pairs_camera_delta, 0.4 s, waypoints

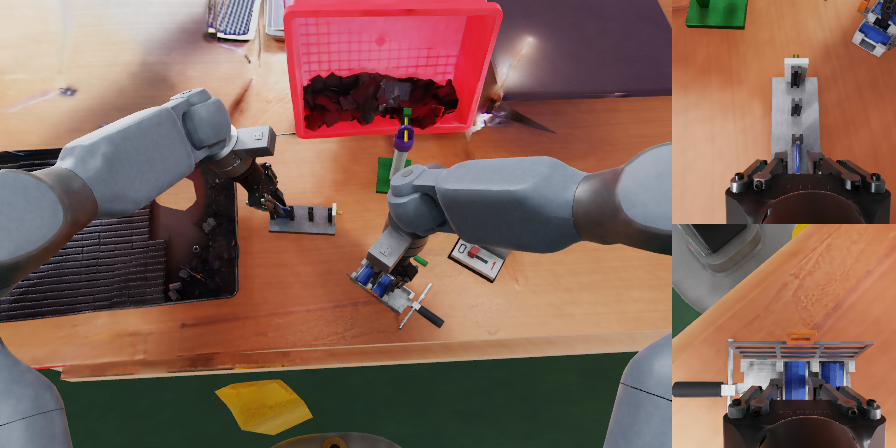R 94 125 919, -10 55 83, -79 -55 27, 26. L -111 -31 952, 33 42 84, -5 90 -43, 22. Camera 901, 1 -43 -90

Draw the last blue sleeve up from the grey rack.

R: position x=+1 y=-1 z=+4 rotation rx=-1.1 ry=-1.0 rz=+0.8 grip=-26 | L: position x=+0 y=+0 z=+0 rotation rx=+0.0 ry=-0.1 rz=+0.1 grip=+1
